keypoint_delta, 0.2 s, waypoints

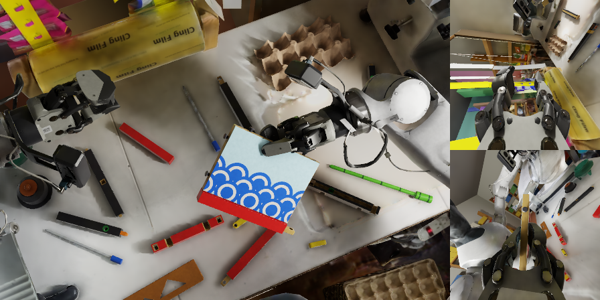R 67 779 251, -92 -2 -38, -25 80 55, 13. L -177 689 307, 87 16 46, -7 98 -20, 37. Camera 1063, 0 95 30, 100 0 0

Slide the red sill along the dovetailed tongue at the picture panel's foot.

R475505502504533493510510482 L499500500500504500501495500
